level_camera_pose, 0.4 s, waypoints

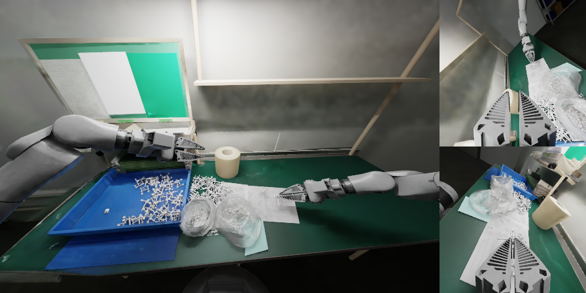R 317 556 401, -73 61 29, -2 -45 90, 4. L -80 288 411, 76 48 43, -5 71 -70, 25. Base. Camera 653, -1 53 85, 100 1 0
R579639350427561529498455590004 L480572353576548543495571430025 B500500500

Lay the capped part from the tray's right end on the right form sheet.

R580640350427561529499456590000 L480572353576548544495571430026
